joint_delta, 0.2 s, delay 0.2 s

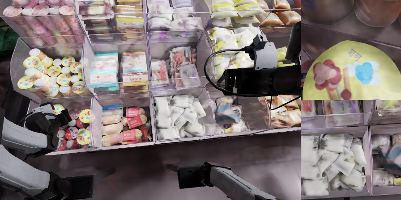R joints -14 76 98 -83 -7 -11, 274 -325 356, 49 1 -87, -2 -100 -2, 98. L joints 19 118 19 62 0 0, 337 397 1, 75 26 -60, 33 -95 1, 79. Camera 83 -38 705, 39 -7 -92, -8 -100 4

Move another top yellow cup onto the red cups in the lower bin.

L494329517319490495500
